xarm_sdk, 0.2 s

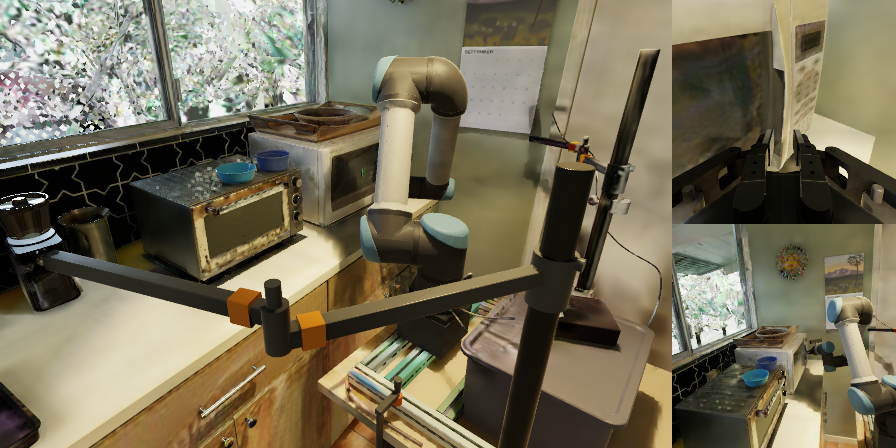R 492 -447 178, 61 -68 -40, -74 -67 0, 22. Camera -422 823 642, 63 -65 -42, -72 -69 0
arm.set_servo_cartesian([492.3, -447.1, 178.0, 179.6, -66.2, -47.4])
arm.set_gripper_position(218)

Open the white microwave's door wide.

arm.set_servo_cartesian([499.0, -452.6, 173.0, 180.1, -66.9, -48.4])
arm.set_gripper_position(220)
